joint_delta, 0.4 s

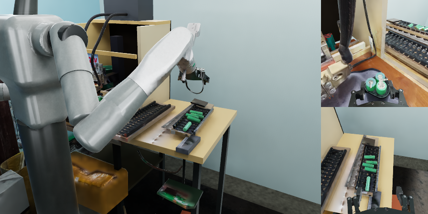R joints -21 40 55 -118 12 57 71, 360 -440 263, 77 30 -56, 37 -93 0, 70. L joints 44 13 12 -129 2 13 -9, 322 84 69, 84 -44 -32, -46 -89 0, 47. Camera -418 -939 515, 71 60 -36, 65 -76 0

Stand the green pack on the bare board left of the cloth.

L624522429518459321509455
